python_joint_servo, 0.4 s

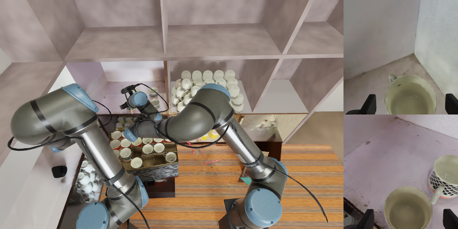R joints -38 -139 -81 -8 76 16, 693 257 81, 61 36 -70, 50 -86 0, 87. L joints -57 -125 -116 14 110 -19, 592 646 75, 37 65 -66, 87 -50 0, 88. Camera -124 11 942, 63 -2 -78, -7 -100 -3
right.servo_j([-0.662, -2.427, -1.409, -0.144, 1.322, 0.275])
right.gripper.move(0.087)
left.servo_j([-0.987, -2.177, -2.022, 0.249, 1.919, -0.329])
left.gripper.move(0.088)

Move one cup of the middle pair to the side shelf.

right.servo_j([-0.673, -2.490, -1.330, -0.163, 1.329, 0.266])
left.servo_j([-1.042, -2.033, -2.138, 0.206, 1.956, -0.371])
left.gripper.move(0.087)
